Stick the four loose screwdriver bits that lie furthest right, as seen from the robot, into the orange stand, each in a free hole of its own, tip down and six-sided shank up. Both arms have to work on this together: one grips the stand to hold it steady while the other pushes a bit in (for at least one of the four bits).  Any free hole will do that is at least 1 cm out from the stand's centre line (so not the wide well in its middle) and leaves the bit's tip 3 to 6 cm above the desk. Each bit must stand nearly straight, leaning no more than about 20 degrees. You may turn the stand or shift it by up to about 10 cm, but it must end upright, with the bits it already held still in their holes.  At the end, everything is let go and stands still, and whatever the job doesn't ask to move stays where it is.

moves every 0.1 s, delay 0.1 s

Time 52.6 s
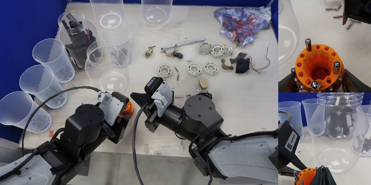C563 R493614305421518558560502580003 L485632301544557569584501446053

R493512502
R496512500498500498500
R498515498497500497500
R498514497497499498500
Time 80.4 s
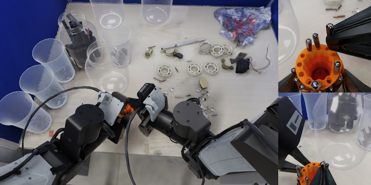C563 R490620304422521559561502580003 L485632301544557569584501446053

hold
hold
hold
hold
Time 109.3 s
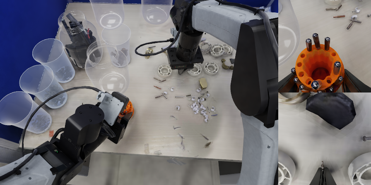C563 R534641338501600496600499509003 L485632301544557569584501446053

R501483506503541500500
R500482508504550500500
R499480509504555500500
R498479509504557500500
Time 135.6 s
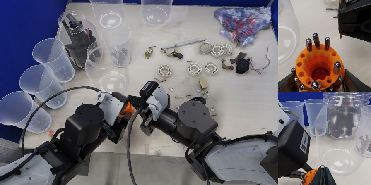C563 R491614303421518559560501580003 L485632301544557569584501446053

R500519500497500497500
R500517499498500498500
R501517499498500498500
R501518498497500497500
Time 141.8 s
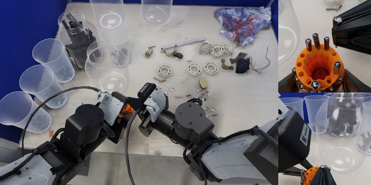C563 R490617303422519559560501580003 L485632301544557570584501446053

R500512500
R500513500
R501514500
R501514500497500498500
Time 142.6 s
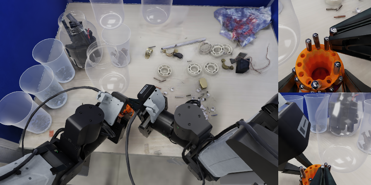C563 R490619303421519559560501580003 L485632301544557570584501446053

R501511500497500498500
R501510499
R501510499
R501510499
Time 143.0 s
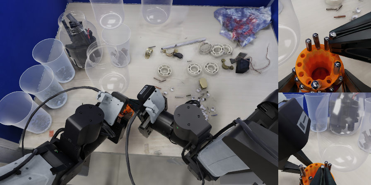C563 R490620303421519559560501580003 L485632301544557570584501446053

R501508500
R501504500
R500503500
hold
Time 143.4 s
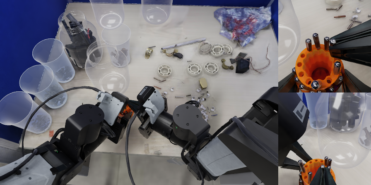C563 R490621303422521558560502580003 L485632301544557570584501446053

hold
hold
hold
hold
R500500500500500500514
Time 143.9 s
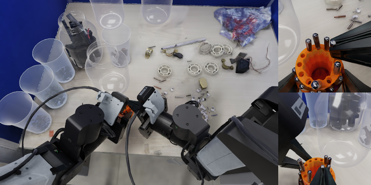C563 R490622303422521558560502580003 L485632301544557570584501446053

R500500500500500500510
hold
hold
hold
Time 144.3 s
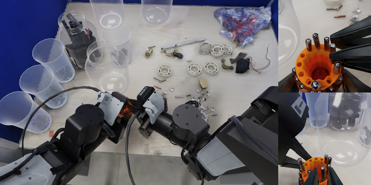C563 R490622303422522558560502580013 L485632301544557570584501446053

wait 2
R502498499
R503496498
R510491493
R516485489
R524474492
R528470496503500502500
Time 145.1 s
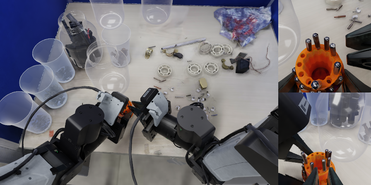C563 R494621300422524558560503580013 L485632301544557570584501446053

R527470498504500502500
R522473497503498502500
R516481495502497501500
R511484495503497501500
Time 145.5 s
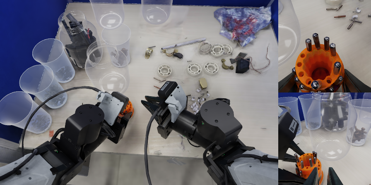C563 R502613301423523560562503578013 L485632301544557570584501446053

R506490496502497501500
R503495497
R501498497
R501498498
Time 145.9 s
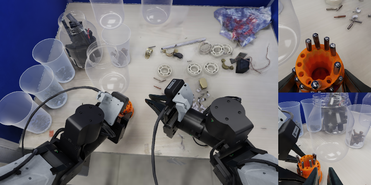C563 R504610300422521558560503580013 L485632301544557570584501446053

R502498499
R502498499
R502498499
hold
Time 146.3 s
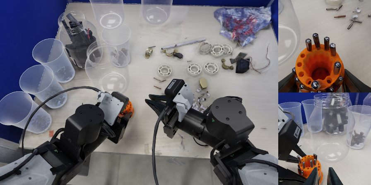C563 R504610300421521558560503580013 L485632301544557570584501446053

hold
R501502500
hold
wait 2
L500500500500500500520
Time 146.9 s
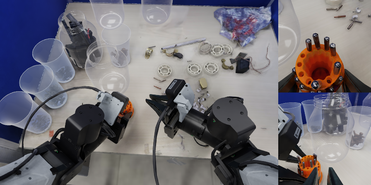C563 R505609300421520558560503580013 L485632301544557570584501446053

L500500500500500500520
L501498501501500499513
L503492504503500498500
L503492504503500498500
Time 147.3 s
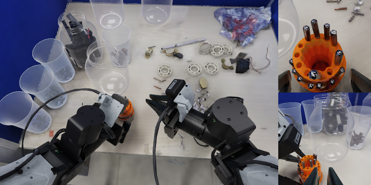C563 R505609300421520558560503580013 L484635300542560568584501446072

L503492504503500498500
L503493504502500498500
L502495503
L503488504
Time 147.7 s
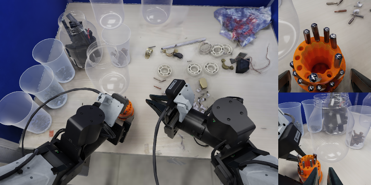C563 R505610300421521558560503580013 L484634301543559568584501446072

L504482506
L505469507
L506458508502500498500
L506452508504500497500
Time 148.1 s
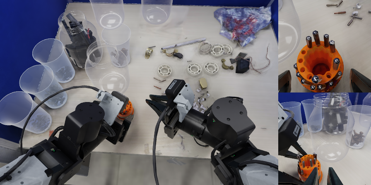C563 R505610300421521558560503580013 L484630300542561567584501446072

L506451507504500497500
L504462505503500498500
L503470505502499498500
L502481504
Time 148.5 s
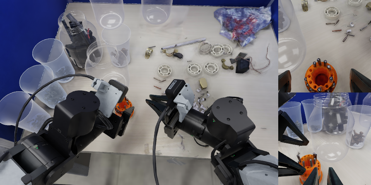C563 R505610300421521558560503580013 L485618301543558569584501446072

L502488503
L502491503
L502492503
L501492503
L501492503
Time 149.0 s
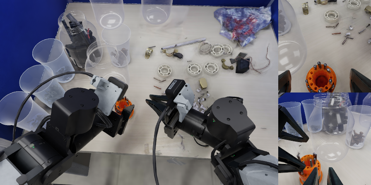C563 R505610300421521558560503580013 L485616302543558569584501446072

L501493503
L501496502
hold
hold
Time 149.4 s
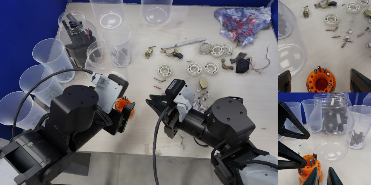C563 R505610300421521558560503580013 L486614302544557570584501446072

hold
hold
hold
hold
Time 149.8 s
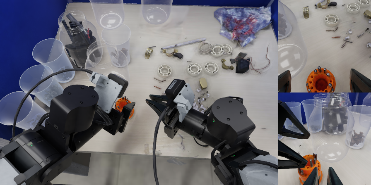C563 R505610300421521558560503580013 L486614303544557570585501447072

hold
hold
hold
hold
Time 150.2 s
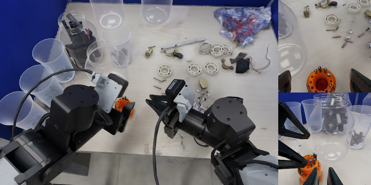C563 R505610300421521558560503580013 L486614303543557570585501447072

hold
hold
hold
hold
